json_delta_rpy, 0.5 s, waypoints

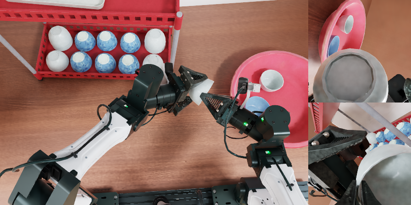R 267 -121 242, 64 76 -9, 40 -43 -81, 5. L 301 -101 222, 27 -89 -35, 30 -27 91, 96. Camera 33 38 899, 33 -2 -95, -6 -100 0

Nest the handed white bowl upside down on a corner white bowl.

{"right": {"position": {"x": 0.4, "y": 0.2, "z": 0.9}, "rotation": {"roll": -0.1, "pitch": 0.0, "yaw": -0.1}, "grip": 0.00}, "left": {"position": {"x": -1.5, "y": -1.5, "z": -6.2}, "rotation": {"roll": 0.4, "pitch": 1.4, "yaw": -0.5}, "grip": 0.34}}
